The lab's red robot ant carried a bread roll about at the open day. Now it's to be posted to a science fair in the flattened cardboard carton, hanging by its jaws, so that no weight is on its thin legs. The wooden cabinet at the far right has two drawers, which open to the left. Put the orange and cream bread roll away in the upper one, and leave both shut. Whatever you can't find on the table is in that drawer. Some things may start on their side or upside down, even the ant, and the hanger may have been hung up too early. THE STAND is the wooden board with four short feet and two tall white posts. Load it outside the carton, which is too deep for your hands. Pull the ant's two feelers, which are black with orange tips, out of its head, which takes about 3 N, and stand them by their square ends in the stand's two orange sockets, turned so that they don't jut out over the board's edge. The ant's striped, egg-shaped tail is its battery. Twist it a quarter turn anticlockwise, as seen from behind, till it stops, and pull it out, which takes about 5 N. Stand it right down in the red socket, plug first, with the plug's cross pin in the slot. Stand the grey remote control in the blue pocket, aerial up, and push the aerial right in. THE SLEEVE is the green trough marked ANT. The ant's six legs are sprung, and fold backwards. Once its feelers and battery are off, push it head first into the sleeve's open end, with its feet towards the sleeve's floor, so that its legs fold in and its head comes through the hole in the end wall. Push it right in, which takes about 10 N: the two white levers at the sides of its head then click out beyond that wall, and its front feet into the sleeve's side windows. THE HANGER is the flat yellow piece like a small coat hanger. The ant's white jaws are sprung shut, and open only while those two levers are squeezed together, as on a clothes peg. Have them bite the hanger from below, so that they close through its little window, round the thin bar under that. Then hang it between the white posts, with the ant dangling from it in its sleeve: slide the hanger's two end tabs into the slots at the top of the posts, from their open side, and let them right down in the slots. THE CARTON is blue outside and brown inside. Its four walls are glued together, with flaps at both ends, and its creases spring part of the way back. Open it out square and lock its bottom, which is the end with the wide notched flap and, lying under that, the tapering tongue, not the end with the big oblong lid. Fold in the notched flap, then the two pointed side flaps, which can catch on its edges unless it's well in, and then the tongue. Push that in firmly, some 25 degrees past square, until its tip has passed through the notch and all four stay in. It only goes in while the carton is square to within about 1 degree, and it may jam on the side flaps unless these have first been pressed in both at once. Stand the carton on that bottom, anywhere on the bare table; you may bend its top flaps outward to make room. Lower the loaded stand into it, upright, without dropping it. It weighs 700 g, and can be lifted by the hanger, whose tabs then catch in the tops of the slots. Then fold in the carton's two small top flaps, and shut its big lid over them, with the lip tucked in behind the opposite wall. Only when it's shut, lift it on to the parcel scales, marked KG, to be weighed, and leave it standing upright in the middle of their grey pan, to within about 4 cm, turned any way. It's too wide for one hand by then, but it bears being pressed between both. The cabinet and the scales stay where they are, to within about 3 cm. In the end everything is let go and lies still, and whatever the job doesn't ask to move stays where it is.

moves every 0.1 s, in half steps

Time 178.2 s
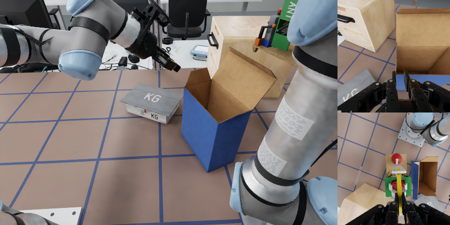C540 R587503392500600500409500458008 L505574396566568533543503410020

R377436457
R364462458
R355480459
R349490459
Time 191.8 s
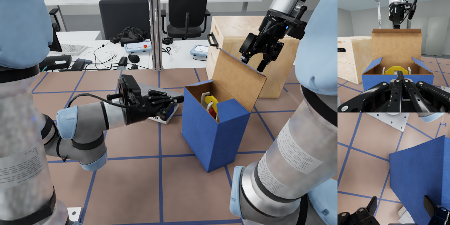C540 R563580394468594487414466463088 L509586372591508540540500408000

R372550444484500539500
R379568447483500541500
R400574454484500539500 L511498504
R416576462485500535500 L524498509
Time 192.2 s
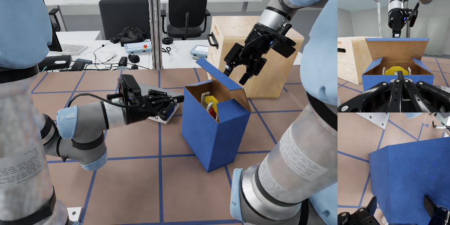C540 R548587387454586480421450466088 L509586372591507540540500408000

R436572472487500529500 L535498515
R451568477488500526500 L544500519
R467550486492500516500 L537502516
R480534490494500511500 L526502512
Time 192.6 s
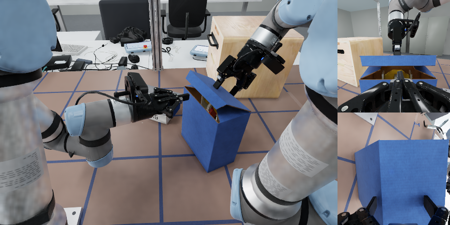C540 R542595385445580477426440468088 L514585374591507540540500408000

R489518494498500506500 L515502506
R494510498 L508502503
R498504499 L504502501
hold
